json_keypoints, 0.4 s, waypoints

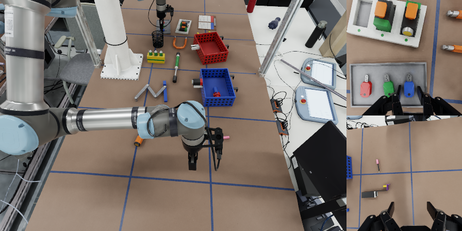R 484 -780 256, 10 5 -99, -3 -100 -5, 87. L 233 459 18, 0 0 -100, 5 -100 0, 47. Camera 416 -1124 1014, -3 58 -82, 100 6 1
{"right": {"points": [471.4, -785.6, 375.6, 485.6, -726.4, 259.1, 482.3, -833.1, 253.6]}, "left": {"points": [233.5, 458.8, 137.8, 235.3, 425.6, 17.8, 231.7, 492.1, 17.9]}}

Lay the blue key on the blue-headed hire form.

{"left": {"points": [233.4, 458.4, 138.1, 234.2, 445.3, 18.1, 232.7, 471.6, 18.1]}}
